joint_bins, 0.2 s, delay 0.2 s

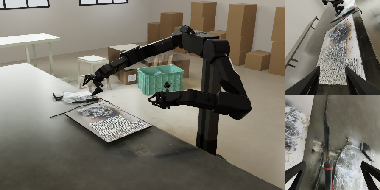R joints -62 34 74 -64 -38 -4 47, 658 -280 128, 69 -11 -71, 42 -74 52, 99. L joints 2 -46 -10 112 5 -36 -4, 393 198 181, 65 -70 -28, -67 -37 -64, 46. Camera 991 1683 803, -32 -88 -34, -94 34 0

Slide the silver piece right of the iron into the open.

130 122 126 139 139 129 126 255 128 128 128 128 128 128 128 117
